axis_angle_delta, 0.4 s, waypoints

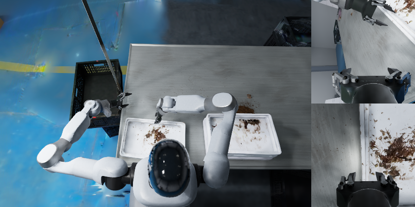R 436 44 79, 1 27 -96, -100 9 1, 57. L 539 227 212, 49 -71 -50, -41 32 -86, 101. Camera -88 44 1377, 45 0 -89, 1 -100 0

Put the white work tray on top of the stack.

right position: -0.1 0.3 -4.6; rotation: -0.65 -0.21 0.73 1.1; gripper: 5.7
left position: 0.0 0.0 0.0; gripper: 10.1
